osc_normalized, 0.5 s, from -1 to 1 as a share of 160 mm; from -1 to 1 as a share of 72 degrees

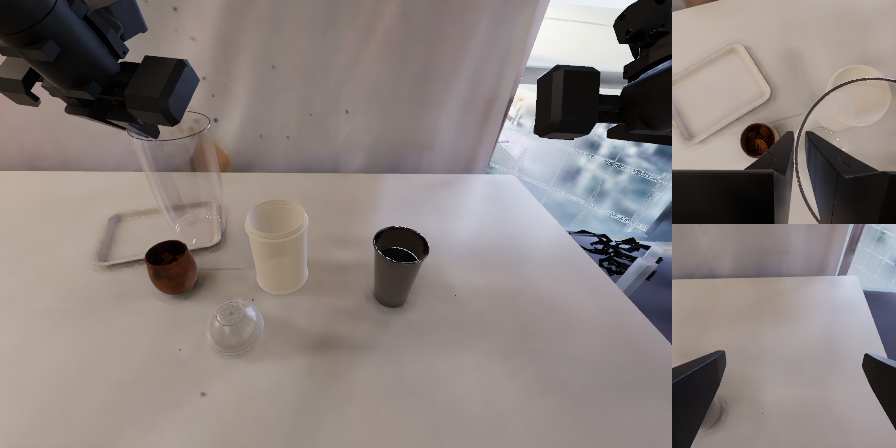R 356 -303 322, 78 1 -62, 0 -100 -3, 86. L 358 201 307, 51 -12 -85, -25 -97 -1, 5. Camera -2 -14 461, 78 -2 -63, 0 -100 3

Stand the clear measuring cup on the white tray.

[0.000, 0.000, 0.000, 0.000, 0.000, 0.000, -1.00, 0.062, 0.074, 0.019, -0.002, 0.005, 0.025, 1.00]
